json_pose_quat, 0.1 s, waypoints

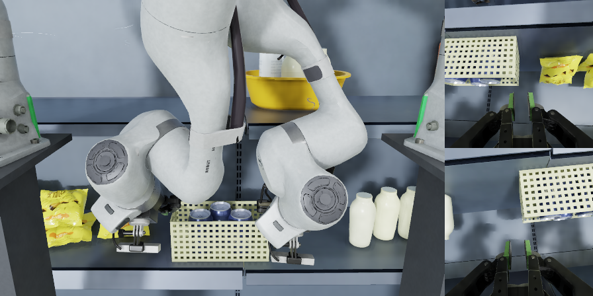R 212 -130 177, 88 3 -48, -1 100 5, 25. L 215 159 170, 77 -6 -63, 4 100 -4, 25. Camera -573 -1 565, 96 1 -29, 1 -100 0
{"right": {"position": [0.212, -0.130, 0.177], "rotation": [0.509, 0.009, 0.860, 0.022], "gripper": 0.025}, "left": {"position": [0.215, 0.159, 0.170], "rotation": [0.429, 0.009, 0.903, -0.028], "gripper": 0.025}}

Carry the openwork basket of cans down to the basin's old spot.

{"done": true}
